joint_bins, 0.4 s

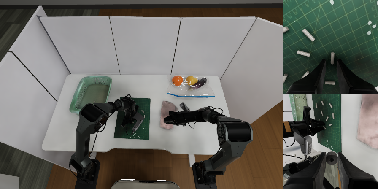R joints 1 96 -37 73 55 -47, 256 -119 120, 9 80 -60, -8 -59 -80, 21. L joints -32 120 -69 2 44 86, 297 98 15, -1 0 -100, -85 52 1, 20. Camera -131 -2 993, 54 3 -84, 3 -100 -2

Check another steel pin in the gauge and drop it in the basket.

128 128 128 128 128 128 0 128 127 129 129 126 126 2
